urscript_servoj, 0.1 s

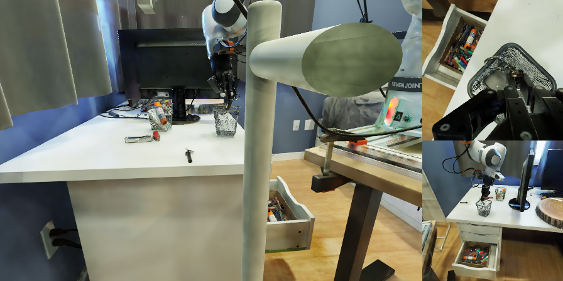R joints 8 32 28 -111 -4 122 35, 421 336 140, -36 -1 -93, -4 100 0, 14. Camera -286 789 250, 84 -45 -31, -48 -88 0
servoj([0.1364, 0.5554, 0.4893, -1.9357, -0.0613, 2.1235, 0.6190])
rq_move(215)

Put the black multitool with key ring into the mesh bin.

servoj([0.1634, 0.6212, 0.4636, -1.9125, -0.1006, 2.1777, 0.6294])
rq_move(255)
